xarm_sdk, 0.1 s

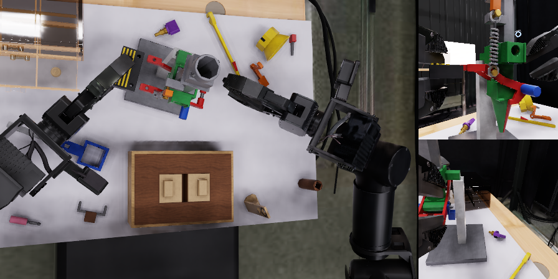R 420 -58 196, 45 76 -46, -13 -46 -88, 27. L 448 136 191, 71 -70 -2, 0 2 -100, 18. Camera 292 202 876, 4 -30 -95, -1 -95 30
right.set_servo_cartesian([419.7, -58.3, 195.6, -117.9, -6.4, -27.2])
right.set_gripper_position(274)
left.set_servo_cartesian([448.5, 136.2, 190.6, -91.0, 1.0, -134.5])
left.set_gripper_position(181)

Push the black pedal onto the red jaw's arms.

right.set_servo_cartesian([419.5, -58.2, 195.8, -117.9, -6.5, -27.2])
right.set_gripper_position(272)
left.set_servo_cartesian([447.4, 129.8, 189.4, -91.0, 1.0, -134.7])
left.set_gripper_position(0)
